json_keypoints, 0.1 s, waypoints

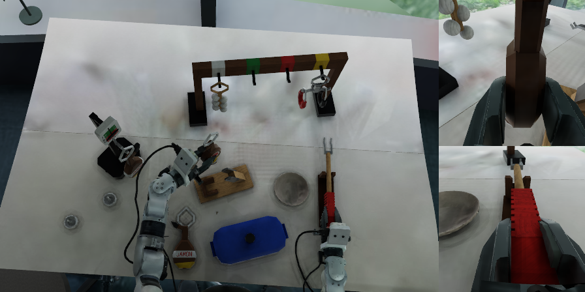R 330 -273 41, 99 -2 -16, -2 -100 2, 22. L 456 68 94, 69 -70 -19, -71 -71 1, 26. Camera 73 27 1132, 37 1 -93, 6 -100 1
{"right": {"points": [211.2, -270.1, 60.4, 330.1, -251.5, 41.1, 329.4, -293.5, 41.8]}, "left": {"points": [373.1, 151.5, 116.8, 439.9, 51.7, 93.9, 472.3, 84.2, 93.2]}}

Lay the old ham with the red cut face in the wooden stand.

{"right": {"points": [211.6, -269.3, 58.7, 330.2, -261.6, 39.5, 329.9, -281.6, 39.8]}, "left": {"points": [372.5, 152.5, 116.2, 443.5, 56.9, 93.6, 467.4, 80.6, 93.4]}}
